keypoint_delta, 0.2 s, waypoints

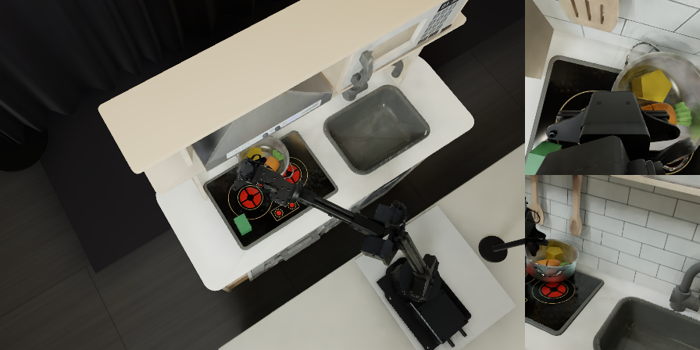R -34 901 297, -22 92 32, 70 -8 71, 8. Camera 953, 1 95 31, 100 -1 0

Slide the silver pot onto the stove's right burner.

R537490486511498510500499499
